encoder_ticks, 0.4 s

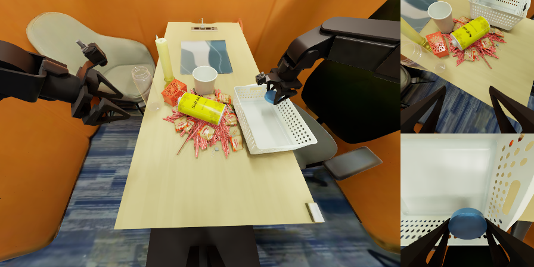R joints -83 43 95 -70 -61 66 62, 598 -278 87, 1 -1 -100, 99 12 1, 61. L joints 67 -75 -73 119 82 -18 -50, 464 226 187, 29 -55 -79, -88 -47 1, 81. Torso joints 120. Base. Camera 221 24 443, 51 -2 -86, -2 -100 1
1102,2534,3134,1247,1348,2796,2750,61,2813,1198,1214,3405,2982,1843,1478,81,120,0,0,2048

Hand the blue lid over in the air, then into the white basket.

1145,2525,3113,1261,1413,2790,2706,51,2813,1198,1214,3405,2982,1843,1478,82,120,0,0,2048
